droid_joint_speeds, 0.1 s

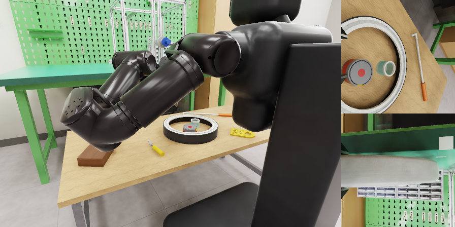R joints -53 -56 53 -93 24 38 8, 712 -404 35, 99 -14 -3, 3 -1 100, 36. L joints -6 56 4 -146 80 72 3, 364 138 -104, 48 -62 -62, -79 -61 0, 43. Camera -348 493 120, 85 -42 -33, -44 -90 0

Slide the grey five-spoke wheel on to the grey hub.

[0.01, -0.01, 0.00, -0.01, 0.00, 0.00, 0.00, 0.90, 0.00, 0.00, 0.00, 0.00, 0.00, 0.00, 0.00, 0.63]
